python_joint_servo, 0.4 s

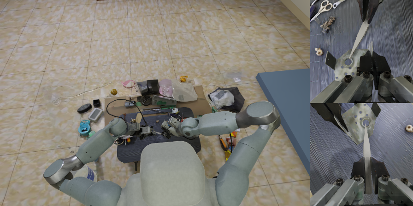R joints 47 49 -107 118 99 -18 12, 427 -31 93, 30 47 -83, 84 -54 0, 9. L joints 16 -36 31 -108 -19 26 51, 426 31 95, 12 -65 -75, -98 6 -20, 2. Camera -86 37 1217, 56 -3 -83, -9 -100 -3
right.servo_j([0.828, 0.853, -1.869, 2.060, 1.733, -0.322, 0.202])
right.gripper.move(0.009)
left.servo_j([0.285, -0.629, 0.538, -1.876, -0.323, 0.452, 0.889])
left.gripper.move(0.002)

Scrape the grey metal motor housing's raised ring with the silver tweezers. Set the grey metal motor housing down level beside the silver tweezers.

right.servo_j([0.829, 0.854, -1.872, 2.054, 1.730, -0.325, 0.200])
right.gripper.move(0.000)
left.gripper.move(0.000)
